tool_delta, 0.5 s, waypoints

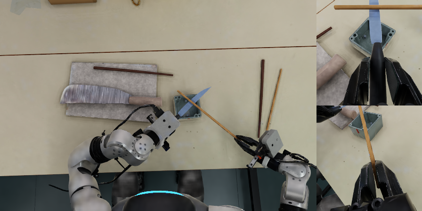R 236 770 39, -70 48 53, 61 1 79, 6. L 42 758 89, 56 66 50, 66 2 -75, 20. Camera 850, 0 98 18, 100 0 0

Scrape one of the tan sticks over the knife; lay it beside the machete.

R461500448500496500497 L500500500499500500480
